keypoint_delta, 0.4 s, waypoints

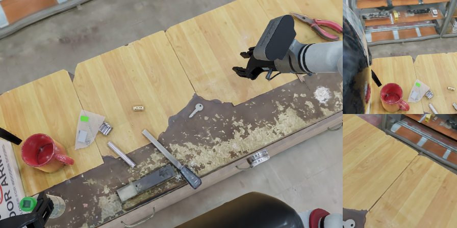R 179 784 381, -47 81 35, 47 -10 87, 37. L -216 498 13, -17 82 54, 95 -1 31, 63. Camera 911, 0 95 30, 100 0 0

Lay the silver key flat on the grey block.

R440512491563533447522533451
